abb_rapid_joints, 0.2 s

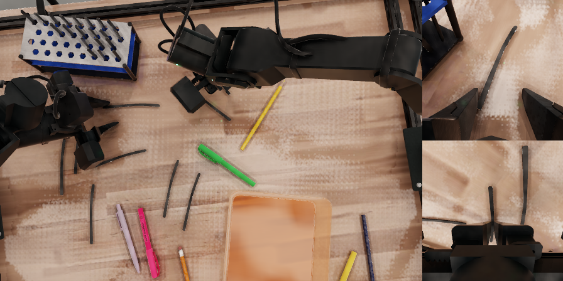R joints -23 128 90 -34 11 31, 226 -31 13, 30 19 -94, -56 83 -1, 3. L joints 45 93 17 32 15 13, 162 185 11, 23 -70 -68, -95 -31 0, 42. Camera 5 -8 699, 11 -1 -99, -11 -99 0
T_ROB_R: MoveAbsJ [-23.2,127.7,90.1,-34.1,10.6,30.5], vmax, fine, tool0;
T_ROB_R: g_MoveTo 3.3;
T_ROB_L: MoveAbsJ [44.6,93.4,16.8,32.5,15.2,13.3], vmax, fine, tool0;
T_ROB_L: g_MoveTo 41.9;

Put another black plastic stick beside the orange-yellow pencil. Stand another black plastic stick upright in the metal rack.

T_ROB_R: g_MoveTo 0.0;
T_ROB_L: MoveAbsJ [44.9,93.6,16.8,32.7,15.4,13.5], vmax, fine, tool0;
T_ROB_L: g_MoveTo 0.0;
